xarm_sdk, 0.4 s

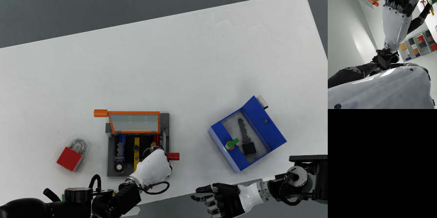R 206 -76 186, 44 86 24, -35 41 -84, 24, tips -19 118 200, -20 167 220, -32 110 174, -53 115 167, -72 125 156. L 312 12 58, 13 2 -99, 21 -98 0, 33, tips 30 110 190, 33 180 200, 39 126 148, 60 131 142, 81 134 135. Camera 170 16 1276, 25 -6 -97, -24 -97 0
right.set_servo_cartesian([205.9, -76.2, 186.3, -74.1, 29.2, -19.3])
right.set_gripper_position(225)
right.move_thumb(-19.1, 117.5, 200.1)
right.move_index(-19.7, 167.0, 220.0)
right.move_middle(-31.6, 109.6, 174.0)
right.move_ring(-52.8, 115.0, 166.8)
right.move_little(-72.0, 124.9, 156.4)
left.set_servo_cartesian([311.7, 12.4, 57.5, 179.8, -7.3, 12.1])
left.set_gripper_position(335)
left.move_thumb(29.6, 110.2, 189.7)
left.move_index(32.6, 179.9, 200.2)
left.move_middle(38.6, 125.9, 148.2)
left.move_ring(60.3, 130.7, 141.9)
left.move_little(81.5, 134.4, 135.2)

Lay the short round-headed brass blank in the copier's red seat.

right.set_servo_cartesian([205.8, -76.1, 186.2, -74.1, 29.2, -19.3])
right.set_gripper_position(271)
right.move_thumb(-19.2, 118.2, 199.8)
right.move_index(-19.8, 166.5, 220.0)
left.set_servo_cartesian([311.9, 12.1, 52.5, 179.7, -7.3, 12.0])
left.set_gripper_position(0)
left.move_index(32.6, 179.7, 200.2)
